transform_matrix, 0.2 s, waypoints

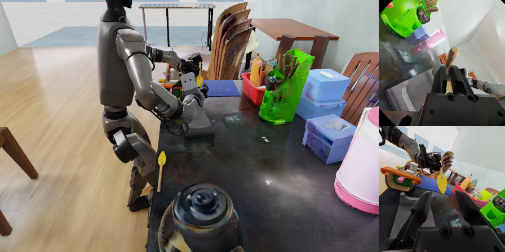R 246 -113 153, 54 84 3, 76 -50 40, 46. L 298 3 177, 24 -97 9, -48 -3 88, 7. Camera -124 -886 519, 33 78 -54, 92 -39 0
right matrix: -0.355 0.764 0.538 0.246 0.195 -0.503 0.842 -0.113 0.914 0.405 0.029 0.153; gripper: 0.046
left matrix: 0.847 -0.476 0.238 0.298 0.252 -0.034 -0.967 0.003 0.469 0.879 0.091 0.177; gripper: 0.007

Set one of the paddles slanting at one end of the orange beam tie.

right matrix: -0.345 0.770 0.536 0.255 0.204 -0.496 0.844 -0.096 0.916 0.400 0.014 0.153
left matrix: 0.844 -0.479 0.241 0.298 0.255 -0.038 -0.966 0.003 0.472 0.877 0.090 0.177; gripper: 0.000
